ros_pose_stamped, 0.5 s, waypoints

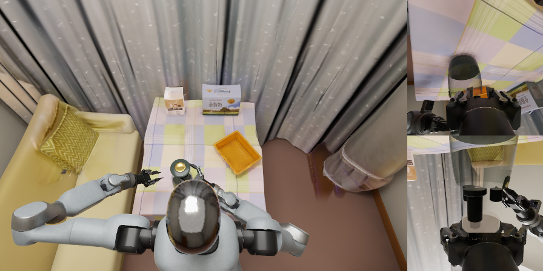R 388 99 231, 50 84 21, -86 51 -2, 93. L 383 223 166, 43 -65 -63, 89 43 17, 31. Camera -164 -28 1425, 54 1 -84, 1 -100 -1
right_pose: {position: {x: 0.3881, y: 0.0990, z: 0.2307}, orientation: {x: -0.316, y: 0.542, z: 0.379, w: 0.681}}
right_gripper: {position: 0.0926}
left_pose: {position: {x: 0.3826, y: 0.2233, z: 0.1657}, orientation: {x: 0.509, y: 0.745, z: -0.161, w: 0.400}}
left_gripper: {position: 0.0312}

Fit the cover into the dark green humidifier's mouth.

right_pose: {position: {x: 0.3884, y: 0.0994, z: 0.1795}, orientation: {x: -0.325, y: 0.563, z: 0.371, w: 0.663}}
right_gripper: {position: 0.0646}
left_pose: {position: {x: 0.3827, y: 0.2233, z: 0.1658}, orientation: {x: 0.509, y: 0.745, z: -0.161, w: 0.401}}
left_gripper: {position: 0.0322}
